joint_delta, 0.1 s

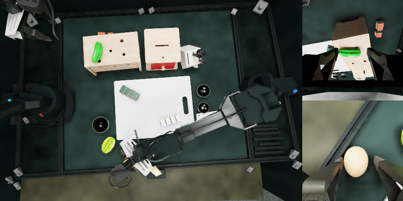R joints 20 43 -23 15 40 -22, -264 121 28, -33 46 -83, 81 59 1, 55. L joints 77 -25 23 -23 92 87, 199 327 245, -7 -38 -92, 98 -21 1, 54. Camera -120 19 734, 14 -1 -99, -6 -100 0

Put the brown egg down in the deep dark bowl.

R502499502501498497501 L500500500500500500501
